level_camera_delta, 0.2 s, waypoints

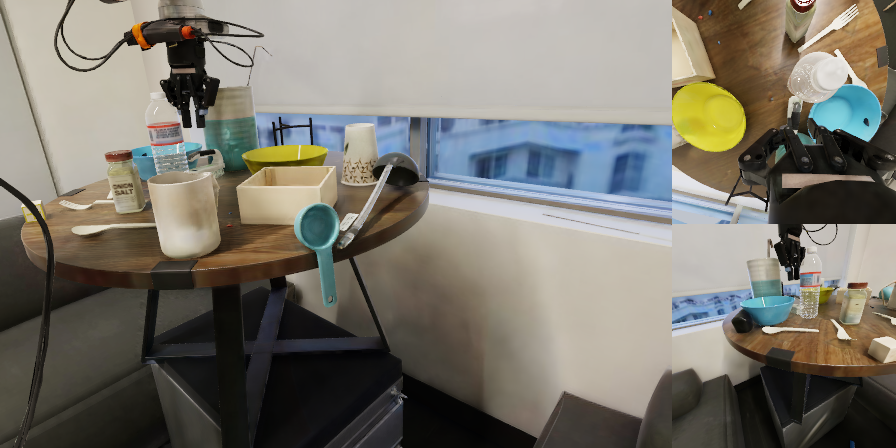R -310 96 897, -3 100 -9, -93 0 37, 34. Camera 226, -2 36 93, 100 5 0

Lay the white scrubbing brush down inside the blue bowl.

R501502500501500500499
